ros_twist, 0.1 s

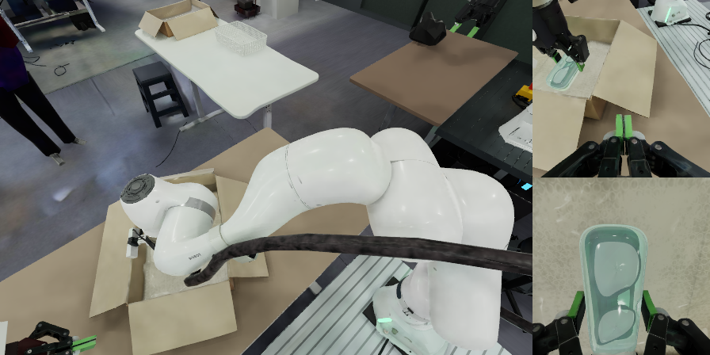R 513 9 28, -1 0 -100, 85 -53 -1, 61. L 422 254 146, -20 -79 -58, -97 24 0, 0. Camera 154 1 752, 47 -40 -79, -65 -76 0

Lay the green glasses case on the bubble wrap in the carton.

right_twist: {linear: {x: 0.000, y: 0.000, z: 0.000}, angular: {x: 0.00, y: 0.00, z: 0.00}}
right_gripper: {position: 0.083}
left_twist: {linear: {x: 0.000, y: 0.000, z: 0.000}, angular: {x: 0.00, y: 0.00, z: 0.00}}
left_gripper: {position: 0.000}
